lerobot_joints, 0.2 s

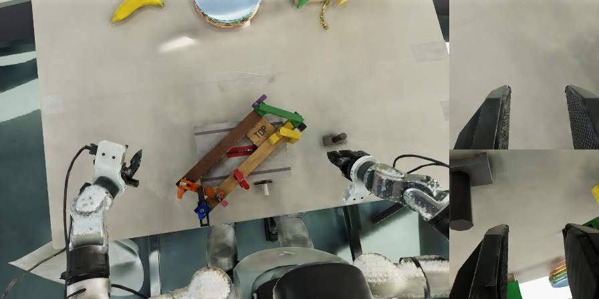R joints -72 -104 75 -35 -44 -26 28, 255 -179 108, 49 23 -84, -4 97 24, 28. L joints -49 116 -64 -4 -94 11 -30, 297 291 170, 70 -30 -65, -39 -92 0, 28. Camera 176 101 833, 16 -2 -99, -10 -99 0
{"right_j1.pos": -72.2, "right_j2.pos": -104.2, "right_j3.pos": 75.4, "right_j4.pos": -34.6, "right_j5.pos": -44.5, "right_j6.pos": -26.0, "right_j7.pos": 28.4, "right_grip.pos": 34, "left_j1.pos": -48.6, "left_j2.pos": 115.9, "left_j3.pos": -63.9, "left_j4.pos": -3.8, "left_j5.pos": -94.4, "left_j6.pos": 11.0, "left_j7.pos": -29.6, "left_grip.pos": 35}

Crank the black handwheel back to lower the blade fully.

{"right_j1.pos": -69.8, "right_j2.pos": -106.0, "right_j3.pos": 76.4, "right_j4.pos": -45.5, "right_j5.pos": -40.9, "right_j6.pos": -15.7, "right_j7.pos": 27.9, "right_grip.pos": 36, "left_j1.pos": -48.6, "left_j2.pos": 115.9, "left_j3.pos": -63.9, "left_j4.pos": -3.8, "left_j5.pos": -94.4, "left_j6.pos": 11.0, "left_j7.pos": -29.6, "left_grip.pos": 36}
